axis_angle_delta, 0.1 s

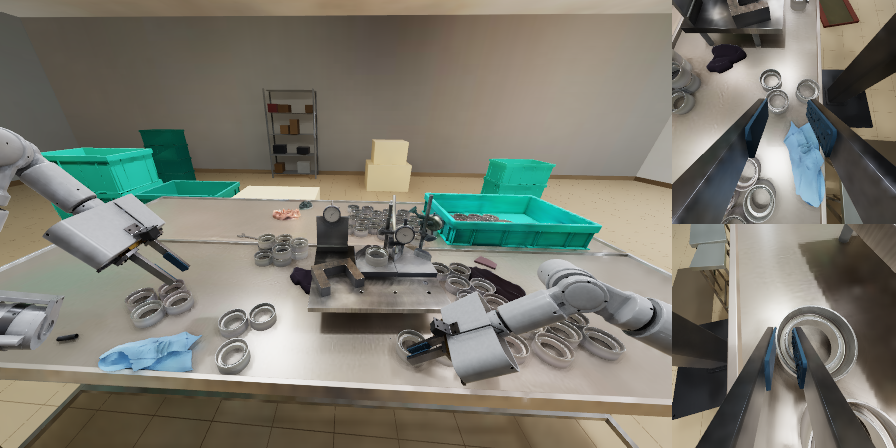R 376 -179 35, 17 68 -71, 97 -25 -1, 15. L 450 347 203, 1 -62 -78, -100 -1 -1, 39. Base. Camera 48 1 512, 90 -1 -43, -1 -100 1

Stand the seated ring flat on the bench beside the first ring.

right position: 0.1 0.0 -0.3; rotation: 0.49 -0.87 0.08 0.2; gripper: 0.0
left position: 0.0 0.0 0.0; gripper: 3.8
